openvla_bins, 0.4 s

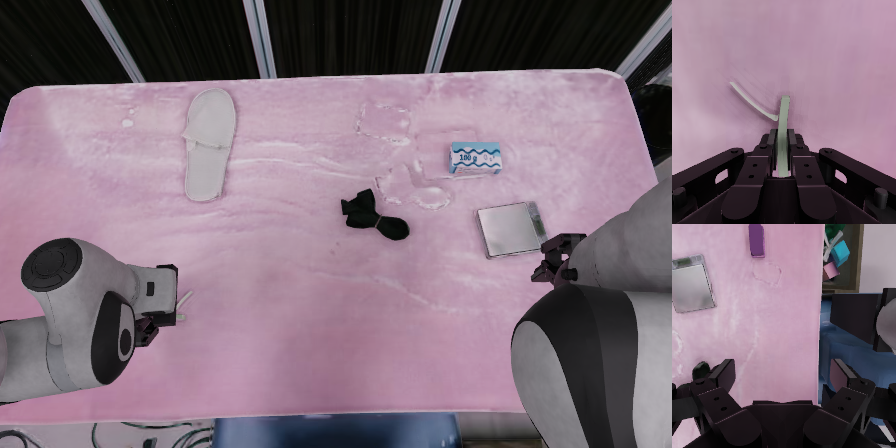R 249 109 545, 2 39 92, -2 92 -39, 85. L -321 167 834, 2 37 93, 8 93 -37, 9. Camera 858, -2 -37 -93

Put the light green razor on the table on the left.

128 128 128 128 128 128 255 128 128 128 128 128 128 0
